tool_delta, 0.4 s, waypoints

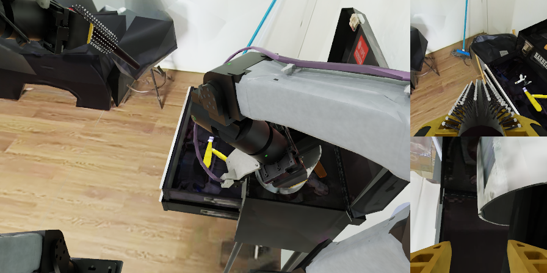R 160 414 268, 63 76 15, -18 -4 98, 43. L -216 242 444, 45 51 73, 82 9 -56, 13. Camera 571, 0 78 62, 100 0 0

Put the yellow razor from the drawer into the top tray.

R570541466508524564501 L500500500500500500487
